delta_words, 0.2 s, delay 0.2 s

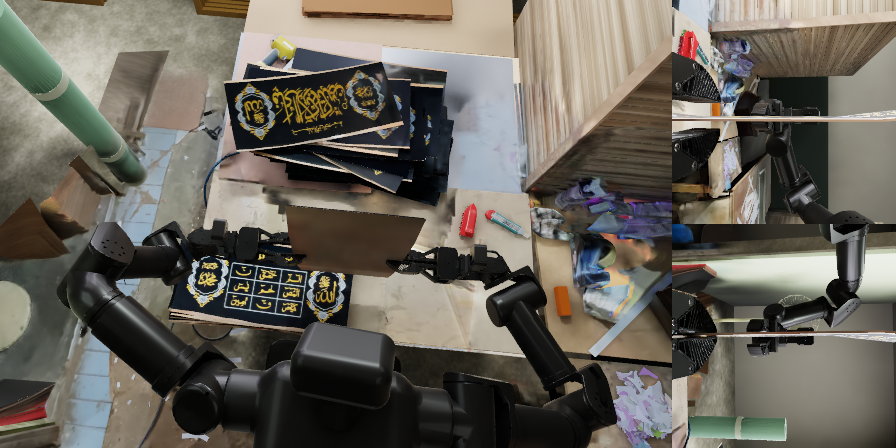R 151 1027 254, -100 0 10, 10 0 100, 2. L -66 1026 277, 100 1 -9, -9 0 -100, 23. Camera 1384, 2 95 32, 100 -2 0

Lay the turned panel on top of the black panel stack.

R right 0 close 2 L right 13 up 1 near 3 cw 1 close 23
